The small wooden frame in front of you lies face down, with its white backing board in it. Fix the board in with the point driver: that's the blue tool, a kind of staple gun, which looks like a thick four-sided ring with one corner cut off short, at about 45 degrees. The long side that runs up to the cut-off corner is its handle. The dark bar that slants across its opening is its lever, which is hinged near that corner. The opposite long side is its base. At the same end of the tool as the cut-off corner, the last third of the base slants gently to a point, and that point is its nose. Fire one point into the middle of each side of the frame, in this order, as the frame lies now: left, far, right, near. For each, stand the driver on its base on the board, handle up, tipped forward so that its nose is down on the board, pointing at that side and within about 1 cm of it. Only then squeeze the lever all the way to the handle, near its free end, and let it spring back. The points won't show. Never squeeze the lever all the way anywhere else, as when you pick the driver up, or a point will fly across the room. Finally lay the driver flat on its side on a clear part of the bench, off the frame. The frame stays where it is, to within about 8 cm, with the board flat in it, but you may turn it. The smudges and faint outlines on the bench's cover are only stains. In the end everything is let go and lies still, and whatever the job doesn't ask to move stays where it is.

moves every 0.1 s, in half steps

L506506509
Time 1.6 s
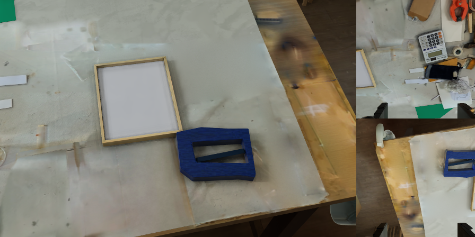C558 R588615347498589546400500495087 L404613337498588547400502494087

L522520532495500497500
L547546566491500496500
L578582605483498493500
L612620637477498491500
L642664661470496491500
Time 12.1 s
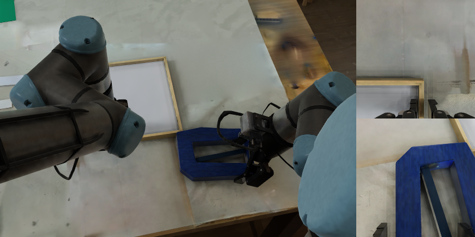C558 R545717356457590499500501600087 L469715376500600500402500481017

R503510499499500502494
R506506499499500502494
R507504500500500500494
R506502499
R506502499500500500495
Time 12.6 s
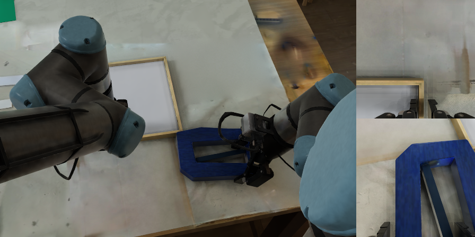C558 R545718356457590499500501600081 L469715376500600500402500481017

R506502499
R508502498
R506500499500500500492
R504498498500500500492
R502498497500500500486
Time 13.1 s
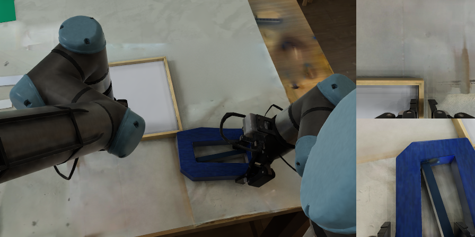C558 R546718356457590499500501600079 L469715376500600500402500481017

R501496496500500500486
R502496494500500500488
R502498494500500500492
R502498494500500500487
R501494491500500500492
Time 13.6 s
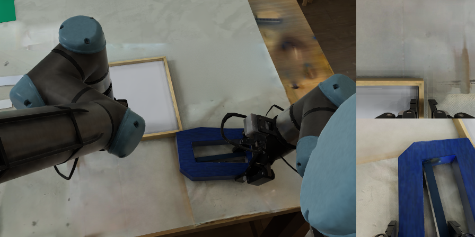C558 R547718355457590499500501600067 L469715376500600500402500481017

R501496491500500500492
R501496491500500500493
R502498494500500500494
hold
hold
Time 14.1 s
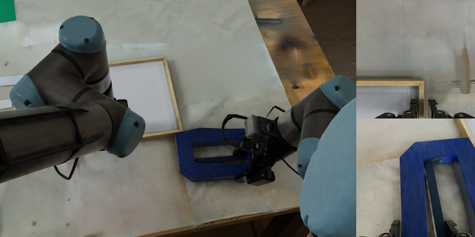C558 R547717354457590499500501600060 L469715376500600500402500481017

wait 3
R503494499493500500500
R507488500487500501500
R517480500478500500500
R524476500473500501500
R523478499476500500500
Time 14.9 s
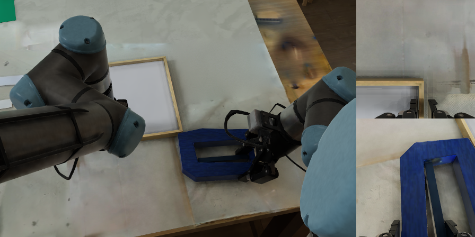C558 R549715353457590492499509600060 L469715376500600500402500481017

R527476499471500500500 L500500500500500500482
R530474499468500500500 L500500500500500500482
R530476499471502500500 L500500500500500500482
R532472500466502501500
R530468502461504500500 L500500500500500500494
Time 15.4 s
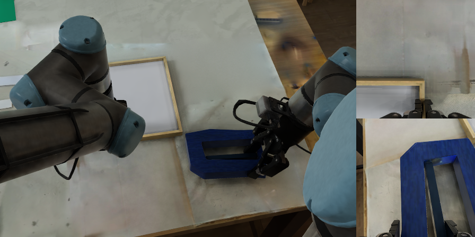C558 R553711353457587478500524597060 L469715376500600500402500481006

R525472503464504500500 L500500500500500500494
R523468506458506501500 L500498500500500500494
R520464509456508501500 L500496500
R514462515450508502500 L496496499500510500494
R508458520444508503500 L492496497500522500494
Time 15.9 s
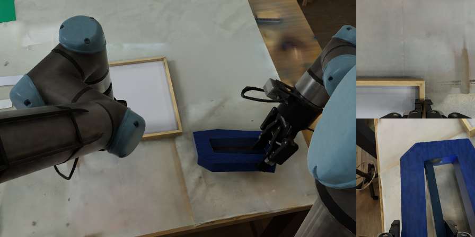C558 R556706354455580461503545589060 L469715376500600500402500482006

R503468517456506501500 L493496500502522501494
R501468520454506503500 L490496500502530501494
R499468523452508503500 L490498500502534501494
R499476519462506503500 L492498502500528500494
R499474523457506502500 L493498503500532500494
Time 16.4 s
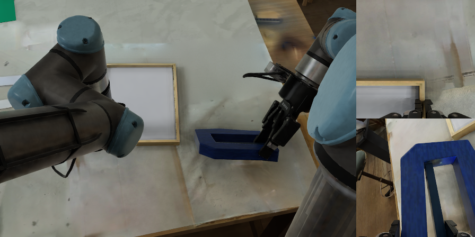C558 R557702357453569445505564577060 L468715376500600500400500496006

R498474528454506503500 L492498504500536500494
R497480522464506502500 L495498504500528500494
R497478525459506503500 L495498504500532500494
R497478529455506506500 L495498507500536500494
R498478535448508505500 L497500505500528500514
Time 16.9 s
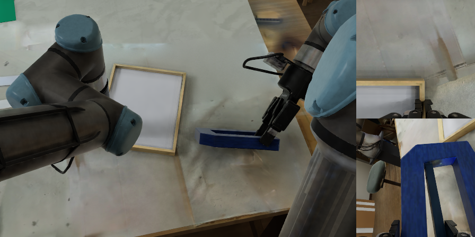C558 R556698360449554432506580559060 L467715377500600500401500514006

R497478539444508508500 L497500505500522500507
R499478543441510508500 L498502503500512500507
R498480545439510507500 L499504502500506500507
R499484548438510509500
R499486548438510509500
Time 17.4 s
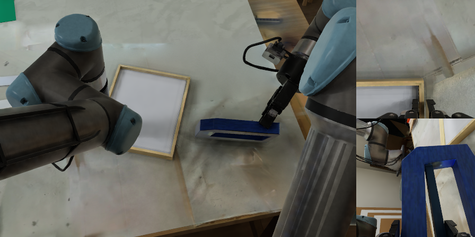C558 R556695367444529422504595532060 L467715377500600500402500521013

R499484548443506509500
R500478546446504509500
R500480536459502506500
R495474528468502500500
R491470520476502496500
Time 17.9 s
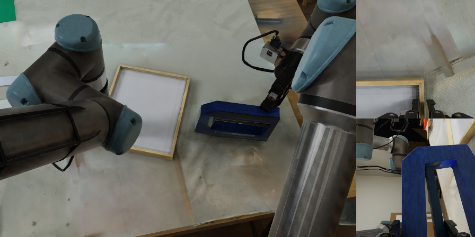C558 R556691373442507419501600508060 L467715377500600500402500521013

R486464517481502489500
R484462516483500486500
R483460515484500484500
R485466511486500485500
R484468509489500485500
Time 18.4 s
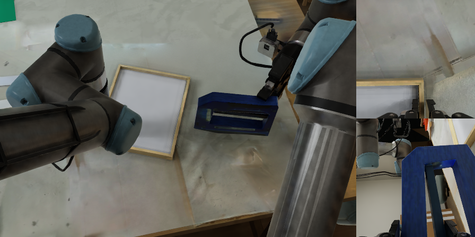C558 R555686375442504419507600500060 L467715377500600500402500521013

R484470509490500486500
R484470506495500487500
R484470506496500485500
R485472504497500486500
R486476503497500486500
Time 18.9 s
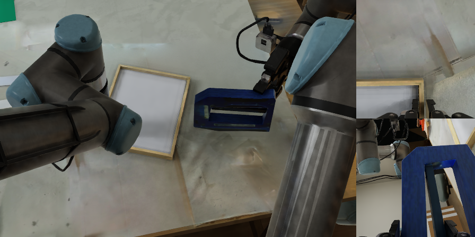C558 R553682375442505419514599496060 L467715377500600500402500521013

R488478504498500489500
R488480504498500489500
R491484503498500492500
R492484502500500493500
R493486503
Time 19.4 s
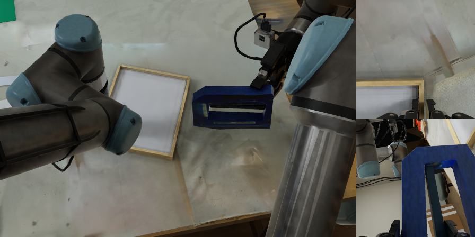C558 R551679376442507419520598495060 L467715377500600500402500521013

R493486503499500494500
R493488503
R493488503
R494488501501500496500
R494488501
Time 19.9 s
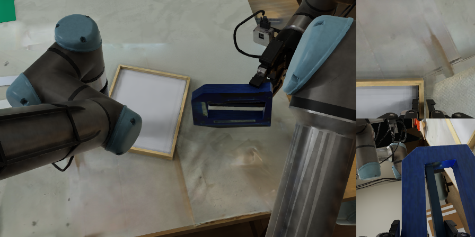C558 R550678376443508418522597494060 L467715377500600500402500521013

R494488501501500496500
R494490501
R494492501
R496492502498502496500
R496492502
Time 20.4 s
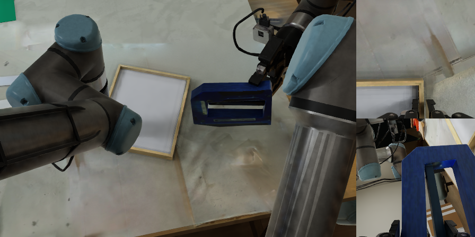C558 R550676376443509419524597494060 L467715377500600500402500521013

R496490502
R496490502499500497500
R496492502
R496492502501500496500
R497494501
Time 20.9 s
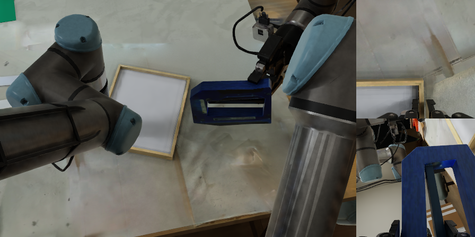C558 R549675376443510419525596494060 L467715377500600500402500521013

R497496501
hold
hold
hold
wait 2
R472506512
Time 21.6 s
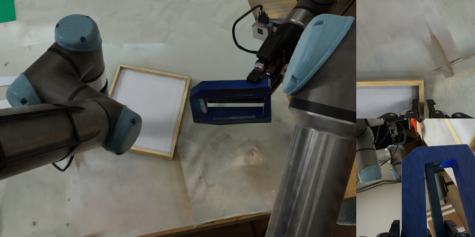C558 R549675376443511419527596494060 L467715377500600500402500521013

R401520539501504498500
R307536566505510496500
R221552585506514495500
R258544569505512496500
R241546563505512496500
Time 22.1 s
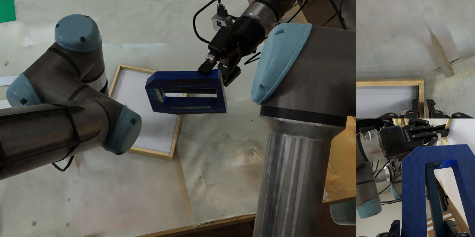C558 R525679384440513421528596495060 L467715377500600500402500521013

R285536544504510498500
R342526530503508499500
R398518518
R446512509
R475508505
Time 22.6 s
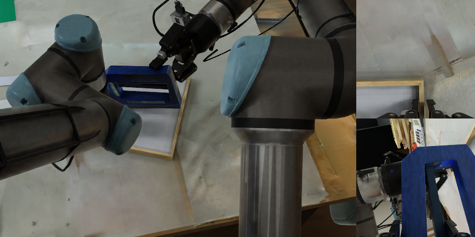C558 R500683389436515424529596495060 L467715377500600500402500521013

R489506502
R496504502
hold
hold
R504500501
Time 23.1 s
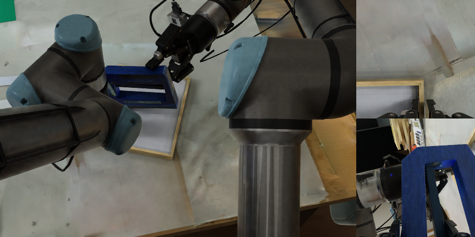C558 R498683390436515425528596495060 L467715377500600500402500521013

R506498499
R504498498
R503502499
R500504500
R499506502
R496508502
R496510502
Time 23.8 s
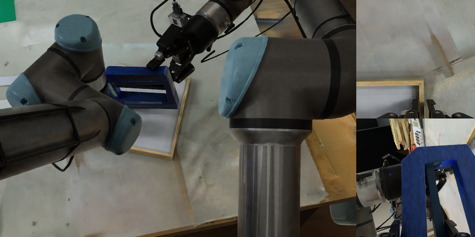C558 R499684390436515424529596495060 L467715377500600500402500521013

R496510502
R496510502
R496510502
R495510504
R495508504
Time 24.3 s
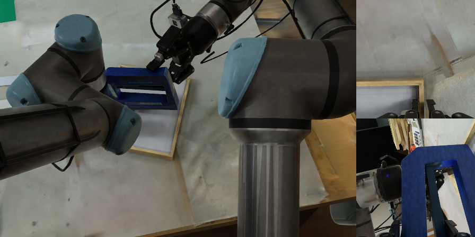C558 R498685390436515424529596495060 L467715377500600500402500521013

R495508504
R496508502
R496508502498500499500
R496510502
R496510502496502499500
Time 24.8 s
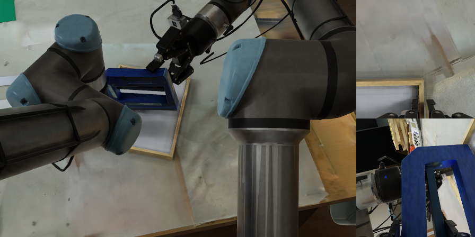C558 R498686391436515424529596494060 L467715377500600500402500521013

R497508501
R496504499
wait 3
R497504501
R499504502
R499506502
R501506503
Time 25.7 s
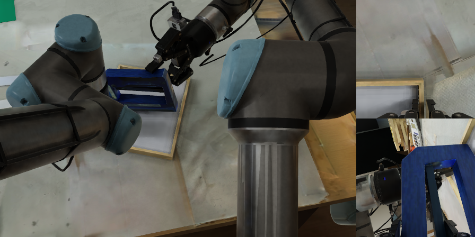C558 R498687391436513425529595492060 L467715377500600500402500521013

R501504503
R501504503
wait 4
R499500502501500498460
R499498502501500498460
R499498502501500498460
hold
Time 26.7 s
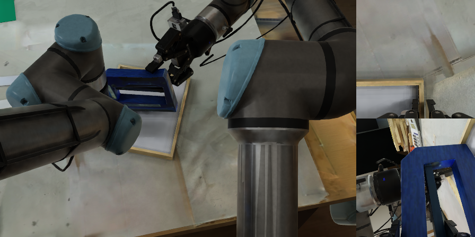C558 R498687391435513425529595492059 L467715377500600500402500521013

R499496502
R500496500
R500496500
R500496500
R502496501502500501460
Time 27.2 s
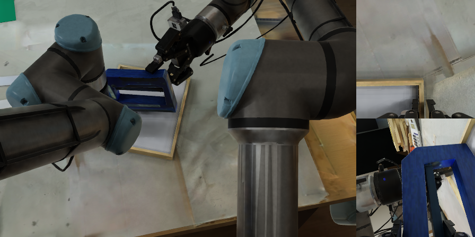C558 R498687391435513425529595492055 L467715377500600500402500521013

R502496501502500501460
R502496501502500501460
R502496501
R500496500
R500496500500500500460
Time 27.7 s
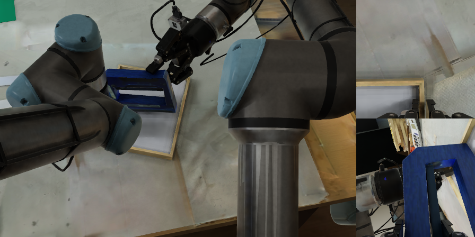C558 R498687391435514425529595493051 L467715377500600500402500521013

R500498500500500500460
R500500500500500500460
R500500500500500500460
hold
R498502499499500494490
R499504497501498488490
R498506496501498484490
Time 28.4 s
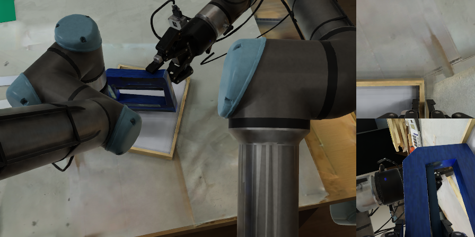C558 R498686391436515425530595493050 L467715377500600500402500521013

R498506496501498484490
R501506496501498481490
R502506497499500480490
R505506496498500479490
R505506496497500483490
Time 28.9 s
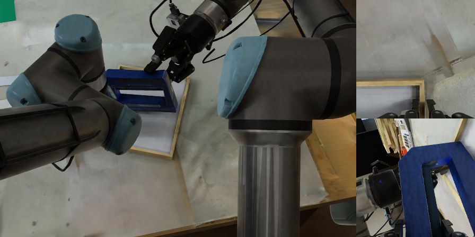C558 R498686391437521425539592493051 L467715377500600500402500521013

R504506498498500489490
R504506498497498493490
R504506498
R504506498
R503506499
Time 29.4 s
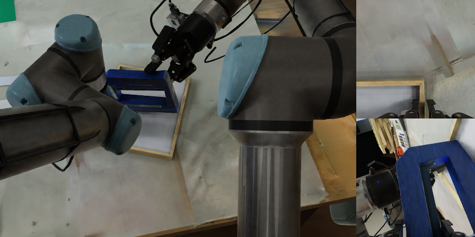C558 R498686390439523424543590493052 L467715377500600500402500521013

R501508498
R500508500
R501508498
R501508498
R498506499502500504490
R497506498502500508490
R494506498504500512490
R492504497506500516490
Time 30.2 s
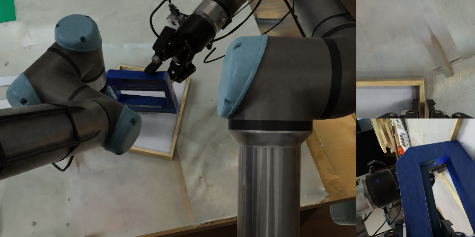C558 R498686390439522424541591494052 L467715377500600500402500521013

R491502499505500518490
R492502497504500515490
R494502498503500509490
R496502499
hold
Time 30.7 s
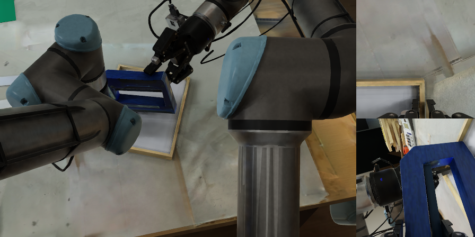C558 R497686390437520425535594496051 L467715377500600500402500521013

hold
hold
R500504500497500493490
R501506498495500487490
R503506499494500484490
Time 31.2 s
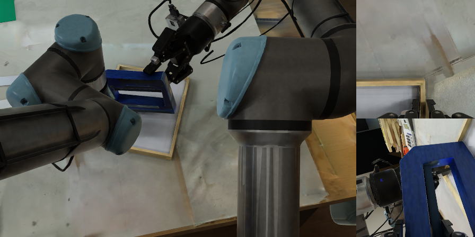C558 R497687390437520425535593495052 L467715377500600500402500521013

R504504498494500481490
R507504497495500479490
R508502498494500477460
R508502498495498482460
R508500498497498486460
